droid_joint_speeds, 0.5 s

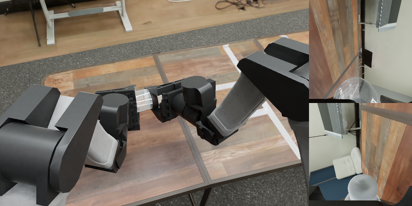R joints 20 125 49 55 3 98, 474 -36 149, 89 28 -36, -38 0 -93, 48. L joints -27 124 51 52 -14 -99, 470 4 156, 91 -21 -35, 36 -1 93, 74. Camera -28 86 716, 63 -17 -76, -27 -96 0

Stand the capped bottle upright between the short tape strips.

[-0.27, -0.10, -0.08, -0.02, -0.23, -0.54, 0.55, -0.11, -0.56, -0.55, -0.03, -0.11, -0.04, 0.00]
